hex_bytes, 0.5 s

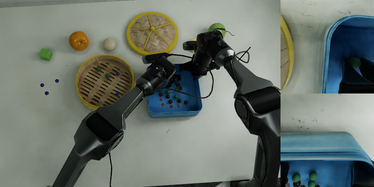R 205 830 381, 1 100 -8, 100 -1 5, 3. L 67 839 352, 3 98 18, 99 -5 11, 22. Camera 855, -1 94 35, 100 1 0

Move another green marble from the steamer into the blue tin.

800800800800800800FFF89A7E651575F8A0841C7F
